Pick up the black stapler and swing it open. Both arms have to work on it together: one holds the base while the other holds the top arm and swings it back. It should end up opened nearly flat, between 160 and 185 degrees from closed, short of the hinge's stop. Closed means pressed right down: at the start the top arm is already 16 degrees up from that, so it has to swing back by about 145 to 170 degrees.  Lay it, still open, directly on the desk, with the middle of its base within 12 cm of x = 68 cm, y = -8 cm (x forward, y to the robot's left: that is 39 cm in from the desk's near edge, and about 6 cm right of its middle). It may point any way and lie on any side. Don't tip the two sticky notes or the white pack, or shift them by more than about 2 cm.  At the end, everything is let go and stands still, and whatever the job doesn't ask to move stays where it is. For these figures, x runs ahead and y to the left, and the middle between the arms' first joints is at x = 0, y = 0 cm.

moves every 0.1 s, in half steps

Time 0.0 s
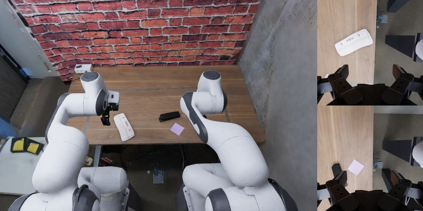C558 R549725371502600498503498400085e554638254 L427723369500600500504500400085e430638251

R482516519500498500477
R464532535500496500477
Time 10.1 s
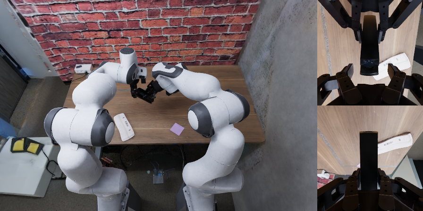C558 R470743423429571498503500400030e547639327 L456736422500600500503500400067e433634312

hold
hold
L501510501500502500460
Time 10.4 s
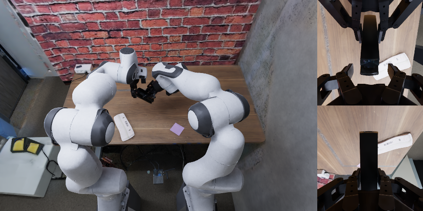C558 R470743423429571498503500400030e547639327 L456736422500600500503500400066e433634312

L504522504500502500460
L502520504500500500460
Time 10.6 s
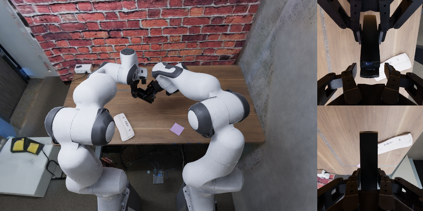C558 R470743423429571498503500400030e547639327 L457738422500600500503500400050e433634313

L500508503500500500460
L499496501500500500460
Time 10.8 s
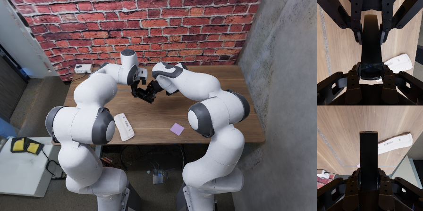C558 R470743423429571498503500400030e547639327 L457739423500600500503500400036e433635313

L499496499500500500464
L499498499500500500464
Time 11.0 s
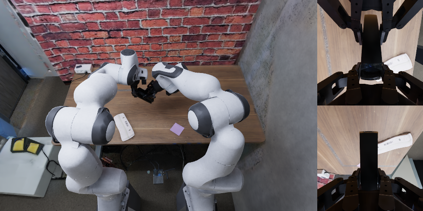C558 R470743423429571498503500400030e547639327 L457739423500600500503500400036e433635313

L499498499500500500464
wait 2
R508492500497500509490 L501498501500502492490
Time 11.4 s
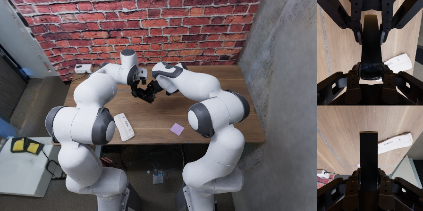C558 R470742423429570498503500400030e547639327 L457739423501600500503500400036e433635313

R520480499496502516490 L503500500499504483490
R537464502497504527490 L507502504498504473490
